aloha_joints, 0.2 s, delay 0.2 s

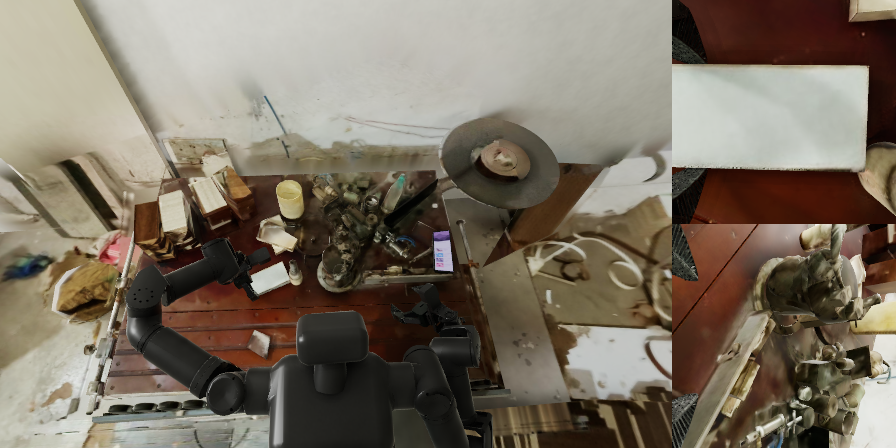R joints 32 -19 -28 -158 -3 64 53, 328 -250 111, 64 46 -61, 58 -82 -1, 95. L joints 75 122 58 -107 59 54 -26, 425 287 -2, 5 -12 -99, -91 -42 1, 84. Camera -121 -8 1339, 52 -2 -85, -4 -100 0
[1.316, 2.128, 1.004, -1.873, 1.034, 0.947, -0.456, 0.88, 0.559, -0.335, -0.492, -2.757, -0.057, 1.114, 0.932, 1.00]

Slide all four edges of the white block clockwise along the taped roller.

[1.304, 2.092, 0.983, -1.886, 0.996, 0.927, -0.478, 0.67, 0.559, -0.335, -0.492, -2.757, -0.057, 1.114, 0.932, 1.00]
